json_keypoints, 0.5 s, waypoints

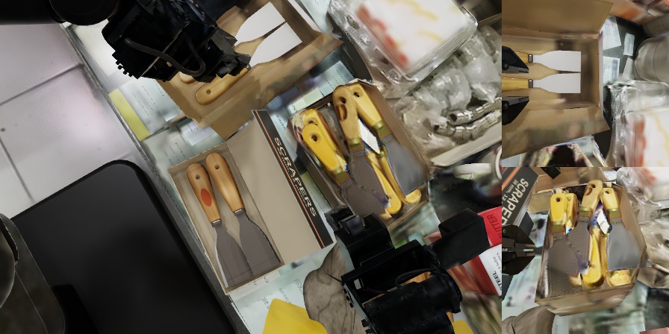R 376 -124 123, 6 57 -82, -9 -81 -57, 3. L 381 161 92, 48 -2 -88, 9 -99 7, 28. Camera 239 -122 951, 9 14 -99, 85 -52 0
{"right": {"points": [369.5, -192.2, 221.5, 377.4, -114.4, 129.8, 375.2, -133.1, 116.6]}, "left": {"points": [323.4, 163.7, 197.2, 382.9, 137.4, 93.5, 378.6, 185.4, 90.1]}}

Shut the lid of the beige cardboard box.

{"right": {"points": [332.9, -188.0, 240.8, 340.7, -110.4, 148.9, 338.7, -128.7, 136.0]}, "left": {"points": [334.5, 163.3, 142.0, 394.0, 137.2, 38.3, 389.8, 184.8, 34.9]}}
